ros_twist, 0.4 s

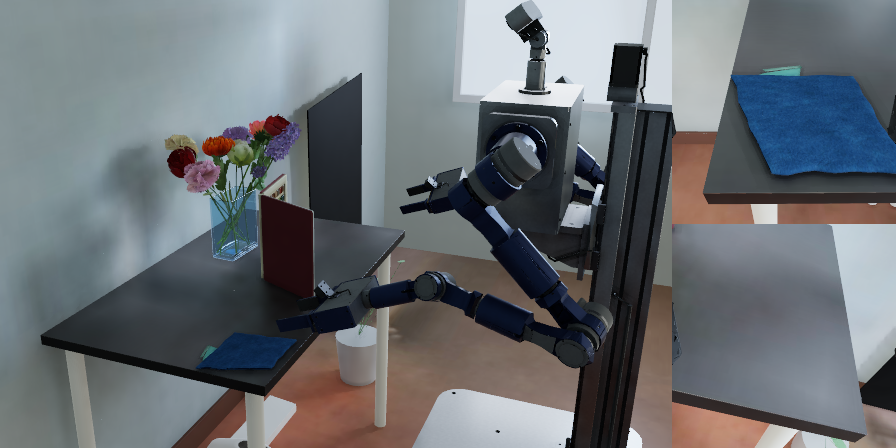R 451 -404 147, 93 -1 -36, 10 -95 29, 86. L 449 392 140, 93 -1 -38, -1 -100 2, 86. Base. Camera -160 1630 844, 36 -87 -34, -92 -38 0

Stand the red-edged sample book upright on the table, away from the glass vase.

right_twist: {linear: {x: 0.000, y: 0.000, z: 0.000}, angular: {x: 0.00, y: 0.00, z: 0.00}}
right_gripper: {position: 0.086}
left_twist: {linear: {x: 0.000, y: 0.000, z: 0.000}, angular: {x: 0.00, y: 0.00, z: 0.00}}
left_gripper: {position: 0.086}
cmd_vel: {linear: {x: 0.050, y: 0.010}, angular: {z: 0.002}}
